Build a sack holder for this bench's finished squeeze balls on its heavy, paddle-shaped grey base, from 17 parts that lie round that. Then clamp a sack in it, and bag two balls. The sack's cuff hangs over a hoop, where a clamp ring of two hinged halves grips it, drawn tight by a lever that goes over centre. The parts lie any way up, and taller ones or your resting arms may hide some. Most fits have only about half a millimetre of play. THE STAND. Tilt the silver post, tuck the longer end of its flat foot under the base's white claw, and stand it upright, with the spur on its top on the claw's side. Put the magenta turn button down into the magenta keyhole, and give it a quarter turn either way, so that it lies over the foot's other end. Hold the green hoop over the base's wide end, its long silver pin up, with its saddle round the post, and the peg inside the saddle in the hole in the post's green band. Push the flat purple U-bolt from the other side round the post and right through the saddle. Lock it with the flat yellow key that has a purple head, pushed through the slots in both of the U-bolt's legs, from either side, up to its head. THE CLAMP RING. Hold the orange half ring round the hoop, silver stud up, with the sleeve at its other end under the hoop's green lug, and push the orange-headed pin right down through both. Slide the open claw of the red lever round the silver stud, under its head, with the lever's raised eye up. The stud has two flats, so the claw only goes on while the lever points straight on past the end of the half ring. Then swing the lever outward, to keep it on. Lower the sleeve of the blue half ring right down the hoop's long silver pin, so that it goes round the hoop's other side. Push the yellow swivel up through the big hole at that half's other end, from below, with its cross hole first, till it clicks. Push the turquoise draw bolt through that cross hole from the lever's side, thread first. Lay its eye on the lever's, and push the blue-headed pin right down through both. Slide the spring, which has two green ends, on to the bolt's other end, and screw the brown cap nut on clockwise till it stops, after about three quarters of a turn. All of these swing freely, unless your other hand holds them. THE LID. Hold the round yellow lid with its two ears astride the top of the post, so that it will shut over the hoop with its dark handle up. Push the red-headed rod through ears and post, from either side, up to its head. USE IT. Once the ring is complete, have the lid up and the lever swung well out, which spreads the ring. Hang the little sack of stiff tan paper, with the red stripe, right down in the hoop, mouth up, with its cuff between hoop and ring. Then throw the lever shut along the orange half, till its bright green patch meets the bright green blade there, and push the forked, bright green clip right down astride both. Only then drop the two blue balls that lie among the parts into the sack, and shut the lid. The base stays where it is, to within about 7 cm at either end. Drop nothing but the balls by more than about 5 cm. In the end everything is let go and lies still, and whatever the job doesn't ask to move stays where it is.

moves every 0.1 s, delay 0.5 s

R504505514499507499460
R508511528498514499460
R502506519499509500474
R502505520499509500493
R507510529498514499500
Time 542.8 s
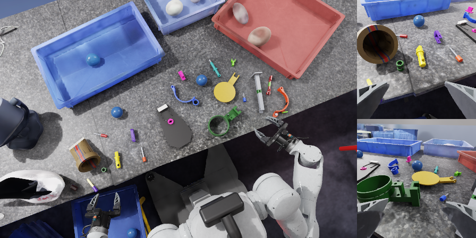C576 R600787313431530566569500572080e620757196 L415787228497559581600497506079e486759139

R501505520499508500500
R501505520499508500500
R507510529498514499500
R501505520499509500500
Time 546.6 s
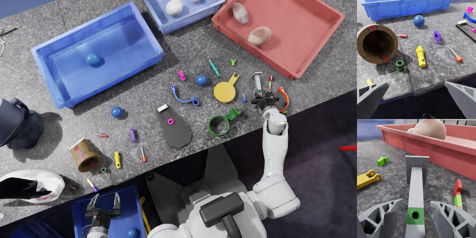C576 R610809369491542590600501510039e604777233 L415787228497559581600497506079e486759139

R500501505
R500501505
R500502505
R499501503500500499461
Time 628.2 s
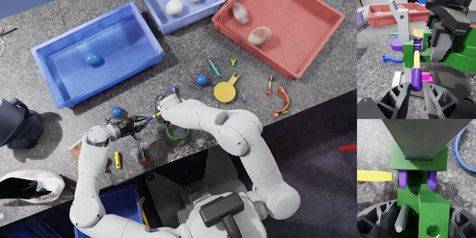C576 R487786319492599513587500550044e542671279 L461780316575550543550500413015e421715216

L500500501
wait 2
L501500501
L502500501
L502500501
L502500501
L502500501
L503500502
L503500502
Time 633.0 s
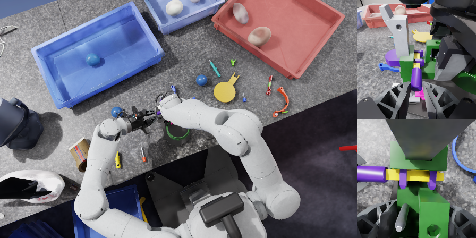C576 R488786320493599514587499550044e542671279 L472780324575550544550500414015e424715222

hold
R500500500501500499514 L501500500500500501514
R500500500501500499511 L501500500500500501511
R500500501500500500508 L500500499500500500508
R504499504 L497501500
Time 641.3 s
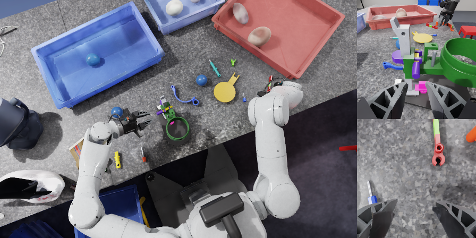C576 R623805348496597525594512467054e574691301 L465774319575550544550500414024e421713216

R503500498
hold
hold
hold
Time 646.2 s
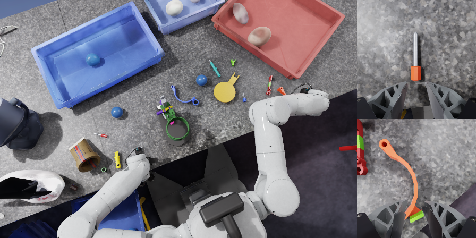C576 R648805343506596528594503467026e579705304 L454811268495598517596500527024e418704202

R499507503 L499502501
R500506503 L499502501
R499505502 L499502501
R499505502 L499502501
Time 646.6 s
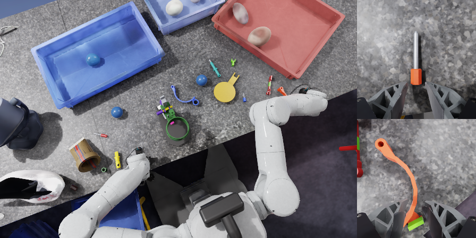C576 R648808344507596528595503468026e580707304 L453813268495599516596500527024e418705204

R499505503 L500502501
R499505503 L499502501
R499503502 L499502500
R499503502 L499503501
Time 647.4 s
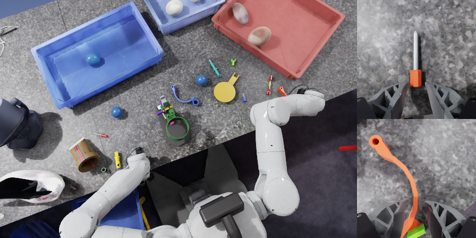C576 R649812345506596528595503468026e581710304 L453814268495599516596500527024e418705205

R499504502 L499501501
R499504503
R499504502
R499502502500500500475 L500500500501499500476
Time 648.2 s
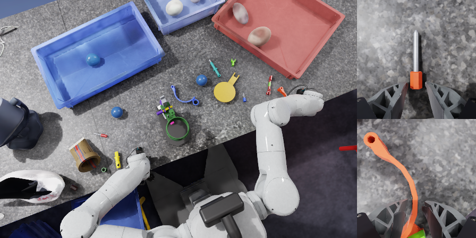C576 R649815346506596528595503468026e582711304 L453816268495599516596500527024e418706206

R499500501500500500494
hold
hold
hold
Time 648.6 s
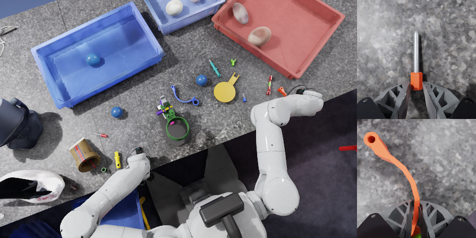C576 R649815346507596528595503468008e582711304 L453816269495598517596500527015e418706205

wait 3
R499495500500501501494 L500494501500499500490
R498489500500502501494 L501488501500498499490
R499485500501503501494 L502485503501498498490
R498485500 L501484504
R499486500500502501494 L501484504502499499490
R498485500500503501494 L501483504502498499490
R499486500 L501485503
R495491500500506502494 L503487507503495497490
R491495499500510503494 L506489510504492494490
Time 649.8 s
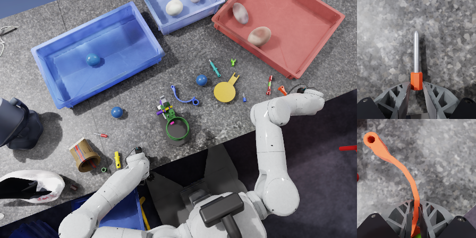C576 R648811346506596528594504465008e581709304 L453812268496599516596499529015e418704203

R489496499501511504494 L506489511504491493490
R492497499501508503494 L504492509503493495490
R493497499500508503494 L503492509503493496490
R490497498500510504494 L505490510503491494490
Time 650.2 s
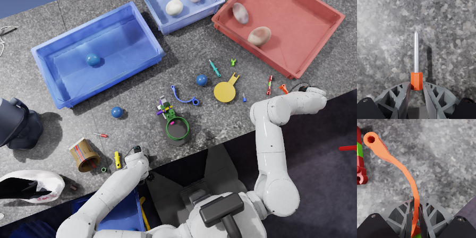C576 R646806346506596527591506459008e579705304 L454806270498598518594496533015e418703200

R488496499500511504494 L505488511504491493490
R492497499500507503494 L502491509503494496490
R492497500501507503494 L503492508503493496490
R491497499500511503494 L505490510503491494490
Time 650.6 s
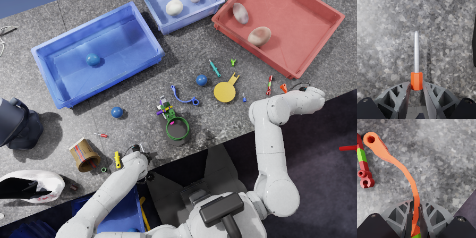C576 R643805345505596527584510447008e578702303 L457803273504597522589487543015e417703198

R488497498500511504494 L506489511504491493490
R491497500500507503494 L503492508503494496490
R493497498500508503494 L503492507502493496490
R491496499500510503494 L506490509503492494490
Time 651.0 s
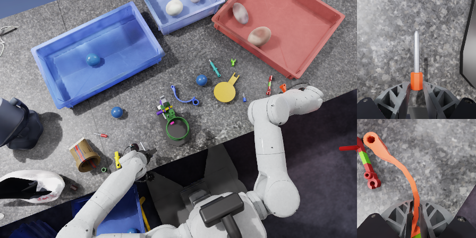C576 R639804345504596527576514437008e576699303 L459799276509596527582478552015e417703196

R489497499500511504494 L506489511504491493490
R492497500500507503494e503486497 L504492507502493495490
R492497498500507503494e505484497 L504492507502494495490
R490496500501511504494 L506490509502492494490
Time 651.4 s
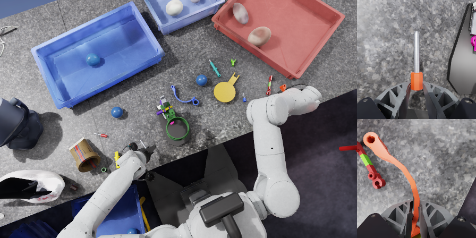C576 R635804345503597526566517427008e574697302 L461796279513594531574470560015e417704195

R488497499500512504494 L506490510503491493490
R491497499500507503494 L504492507502494495490e499508495
R492497499500507503494e507485496 L504493506501494494490e499509495
R491497499500510503494e509482495 L506491509502492492490
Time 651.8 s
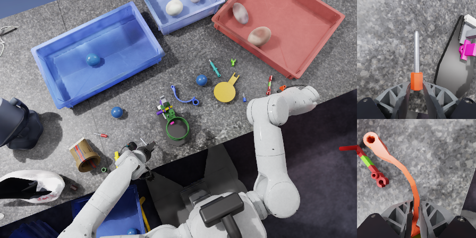C576 R632803344502597525555520419008e573693302 L463792282518592536564461566015e417704193

R488496501501511505494 L505490511502491493490
R491497500501508504494 L503492508502494495490
R493497498500508503494 L504492508502494494490
R491497498499510503494 L505491508501492492490
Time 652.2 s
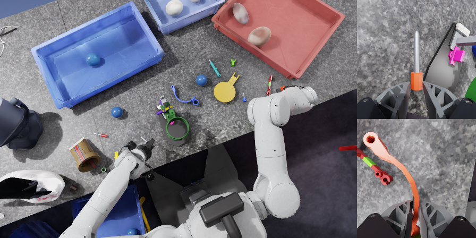C576 R628802344502597524543521412008e574689301 L466789285522589540553454571015e417705192

R489496500500511503494e506485494 L504489510501492492490e500520494
R492497500500508503494e508487495 L503492508501494495490
R491497500500508504494 L504493508501494494490
R491497499500510504494 L505491508501493492490
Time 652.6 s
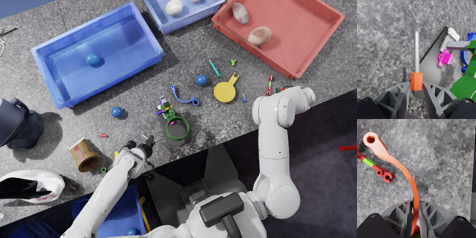C576 R624801343500597524529523407008e576684299 L468785289527585545540448575015e417708191

R489497499500511504494 L505490509501491490490
R492498499500508502494 L504493507501494493490
R492497499500508502494 L505492507501494493490
R491497498499510503494 L505490509501493491490
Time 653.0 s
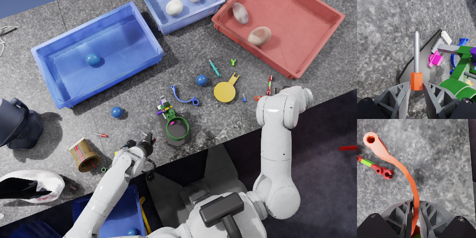C576 R621800343499597524517524404008e577681298 L469782292529583548530444578015e417713190

R489496499499511504494 L506490510501492490490
R492497500500508503494 L503493507500494493490
R493498499500508503494 L504492507500495493490
R492498498499510504494 L505490509501493491490
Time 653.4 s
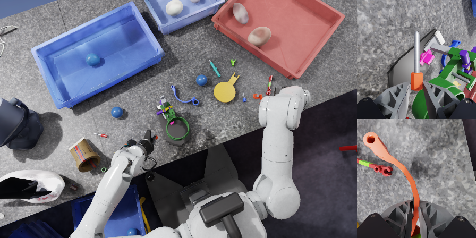C576 R617799343499597524501524403008e577677296 L472778295534578552515441579015e418725188

R489497498499511504494 L506490510501493490490
R492497499500508502494 L504493506500495493490
R492498499500508503494 L503493507500495493490e511521502
R491497498499510503494 L504491508500494491490e513525504
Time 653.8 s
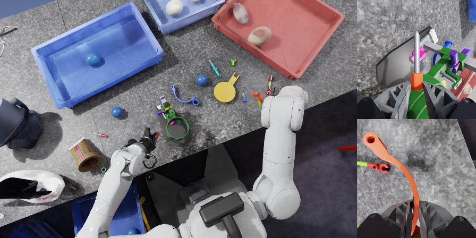C576 R614798343497597523486523404008e578675295 L474775298538574556501440580015e421735188

R490497498499511504494 L505489510500493489490
R492497499499508503494 L502492507500494493490
R492498499499508503494 L503492507500495493490
R491498499499510503494 L506491508499495490490e517524508
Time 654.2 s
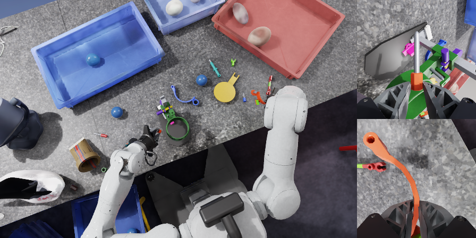C576 R610797343496597523472521406008e579672293 L476772301542569559488440579015e425743189

R490497498499511503494 L506490509499494489490e519526509
R492497498499507503494 L502492507500495492490
R492497498499507503494 L502492507500495493490
R491498498499511503494 L504491509499495491490e518519509
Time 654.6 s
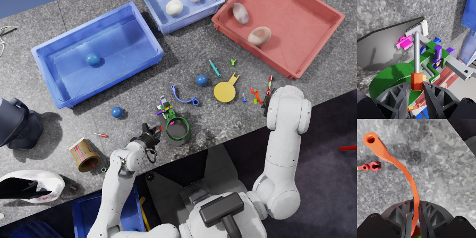C576 R607797343495597522459518411008e580670292 L478768304545564562475442578015e429750191

R489497498499511504494 L506489509499495489490e523523512
R492498498499507503494 L503492507500495491490
R493498498499508502494 L501493507499496492490
R491498498499511503494 L504491508498495490490e521516512
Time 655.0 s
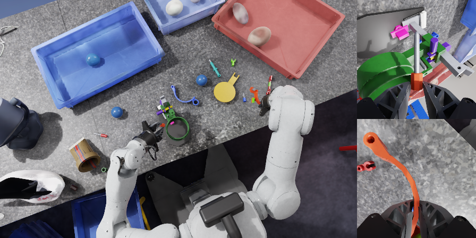C576 R603796342494597522447515417008e580668291 L480765307548559565462447576015e435758194

R489497498499511504494 L505489510499495489490e527519515
R493497499499507502494 L504491507500497492490
R493498498499508502494 L501493507499496492490
R491497498499510503494e507495496 L503491508498495490490e523512513
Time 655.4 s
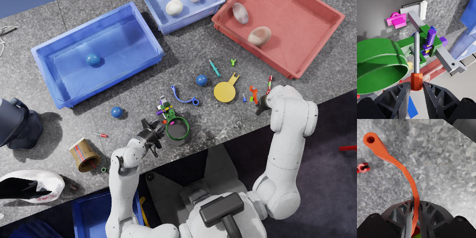C576 R600795342493597521436512424008e581667290 L482762310551554567452453574015e441763197

R489497498498511504494e508495495 L505490509498495489490e529515516
R492498499499508503494 L504492507499497491490
R492498499499507502494 L502492507499497492490
R491497498499510503494 L504491508499496490490
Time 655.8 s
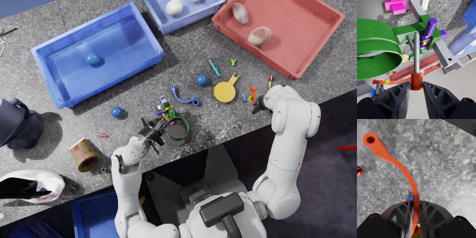C576 R597794341492597521425508435008e582665288 L484758313554547569442462572015e450769202

R489497498499511504494 L505489509499496488490e528509514
R493498498499508502494 L503493506499497492490e526507512
R493498498498508502494 L503492507499497491490
R491497498498510503494 L503491508498496490490
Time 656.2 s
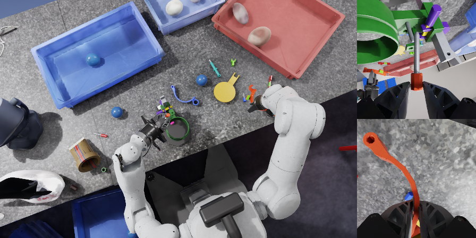C576 R593793341491598520417504444008e583664287 L486755316556542571435470570015e457773206

R490497498499510503494 L505490509498496488490
R493498498499507502494 L503492506499497492490e520503509
R491498497498509503494 L502501506499497493490e524504505
R489497498498513504494 L503507507499496490490
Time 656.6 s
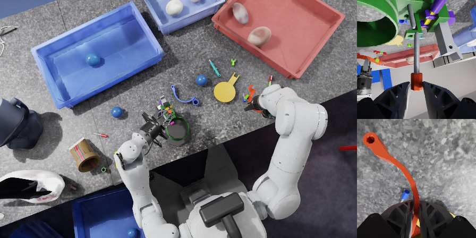C576 R590793341490597520410500456008e584663286 L488751319558536573428480567016e465775210

R489497498498511503494 L503510506498497492490
R489497497498511503494 L502506502499499496490
R487496497498514504494
R490497497498510503494
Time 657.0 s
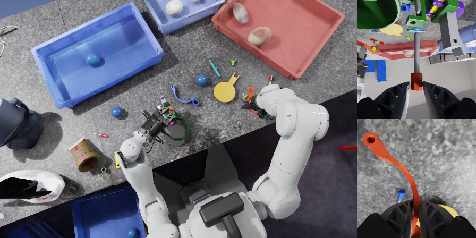C576 R586792340489597519404495471008e584662285 L490748322559529575423493563016e472776213

R489497497498510503494 Le507500503
R487497497497515504494 Le507500503
R489497497497511503494
R490497497498510503494e504498497
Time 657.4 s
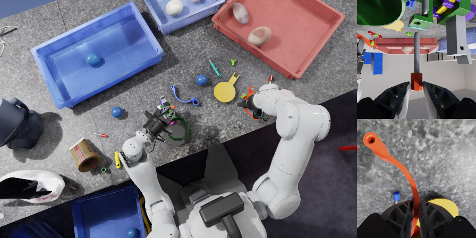C576 R581791340487597519401489491008e584661284 L491750324559526577421499561016e478777213

R488497497497514504494e504497497
R488497497498510503494
R489497497498510503494
R487497497497514504494
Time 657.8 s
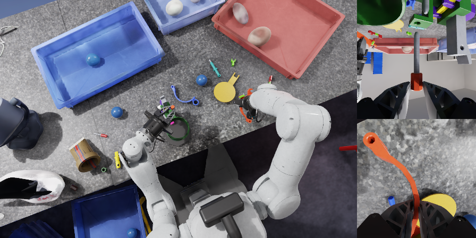C576 R578790339486597518401485507008e583660284 L491750324559525577421499561016e479778214

R490497497497510503494
R489497497497510503494
R487497497497514503494
R489497497498510502494
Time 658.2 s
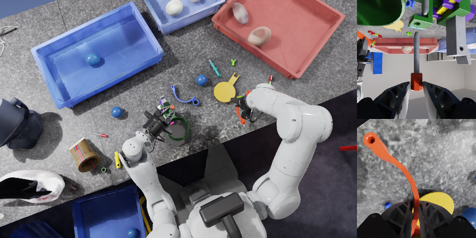C576 R573789338485597518406480527008e583659283 L491750324559525577421499561016e479778214

R490497497498510503494
R488497497497514504494
R489497497498510503494
R489497497498510502494
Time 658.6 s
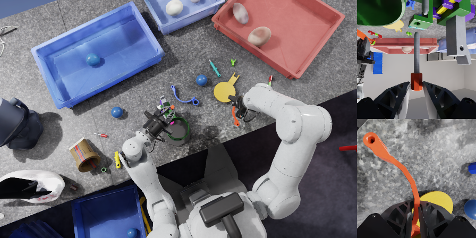C576 R568788337483597517414477545008e582658282 L491750324559525577421499561016e480778214

R488497497496514503494
R489497497497510503494e506499499
R489496499498510503494e508499499
R486496497497514504494
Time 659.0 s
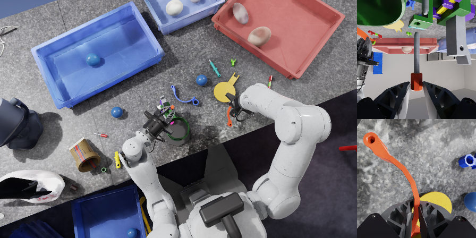C576 R564787336482597516422476558008e582658282 L491750324559525577421499561016e480778214

R488497497497511503494
R489497497497510503494
R488497497497513503494
R489497498498511503494
